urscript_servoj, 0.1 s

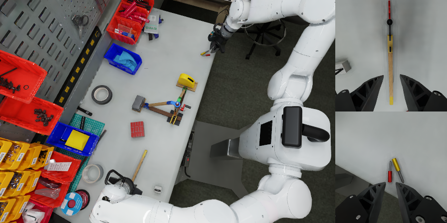R joints 85 -55 -137 -106 96 12 39, 294 -492 50, 23 7 -97, 36 -93 1, 16. L joints -24 -63 57 -41 126 16 80, 555 307 79, -1 -12 -99, 98 -20 2, 28. Camera 406 179 966, 6 -26 -96, -98 -22 0
servoj([1.4822, -0.9661, -2.3898, -1.8492, 1.6757, 0.2078, 0.6739]) # right
rq_move(201) # right
servoj([-0.4210, -1.0937, 1.0007, -0.7129, 2.2058, 0.2803, 1.3889]) # left
rq_move(161) # left

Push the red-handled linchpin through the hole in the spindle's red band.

servoj([1.4606, -0.9352, -2.3773, -1.8542, 1.6799, 0.2049, 0.6352]) # right
rq_move(200) # right
rq_move(163) # left
